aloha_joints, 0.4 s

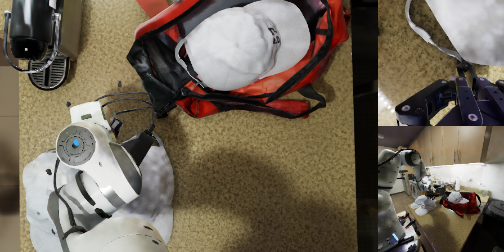R joints 5 28 16 -127 -17 154 -23, 504 204 28, 0 0 -100, -84 54 0, 10. Camera 510 9 1155, 3 0 -100, -2 -100 0
[0.083, 0.496, 0.271, -2.221, -0.300, 2.684, -0.403, 0.12]

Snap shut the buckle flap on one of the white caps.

[0.076, 0.494, 0.275, -2.230, -0.307, 2.689, -0.477, 0.30]
